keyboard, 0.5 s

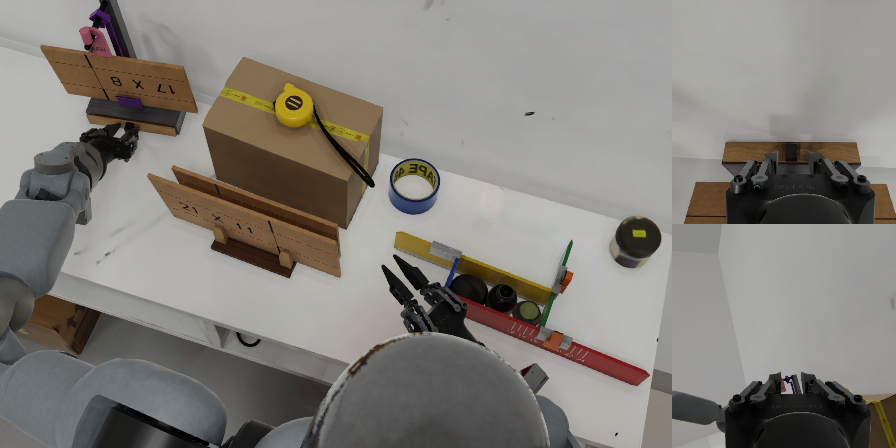R 79 1022 442, -63 -33 70, 65 26 71, 23. L -388 1276 832, 15 61 78, -98 1 18, 35. Camera 1300, 0 90 44, 100 0 0

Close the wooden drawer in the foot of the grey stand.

L> d2 f1 w6
